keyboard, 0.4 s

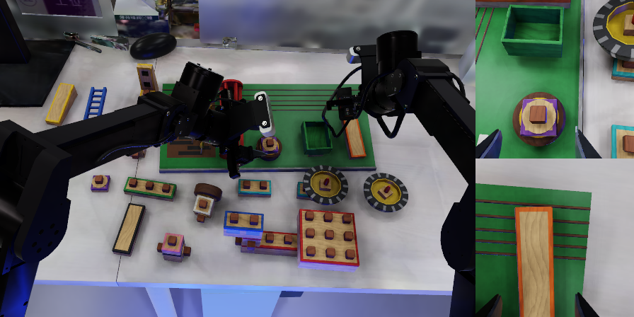R 269 613 561, -4 84 55, 99 -3 12, 48. L 67 627 480, 75 61 24, 12 24 -96, 51. Camera 701, 4 82 57, 100 -4 0

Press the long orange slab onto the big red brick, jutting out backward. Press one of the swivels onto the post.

R> f1
